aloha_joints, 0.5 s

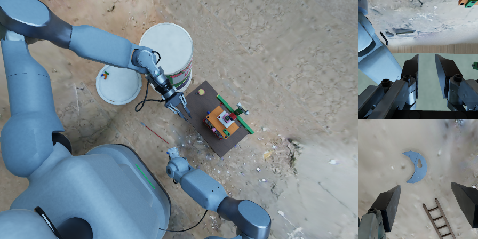R joints 0 68 -101 101 95 -39 38, 208 -62 72, 1 1 -100, 93 -36 0, 62. L joints -37 -27 106 -102 114 22 -40, 378 67 425, -1 -92 -38, 100 0 -1, 20. Camera 274 3 1205, 9 11 -99, 77 -64 0
[-0.646, -0.475, 1.859, -1.786, 1.983, 0.379, -0.698, 0.20, 0.006, 1.188, -1.759, 1.765, 1.653, -0.677, 0.658, 0.61]

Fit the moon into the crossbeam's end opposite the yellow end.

[-0.621, -0.461, 1.824, -1.782, 1.996, 0.369, -0.705, 0.21, 0.047, 1.235, -1.823, 1.761, 1.702, -0.626, 0.657, 0.61]
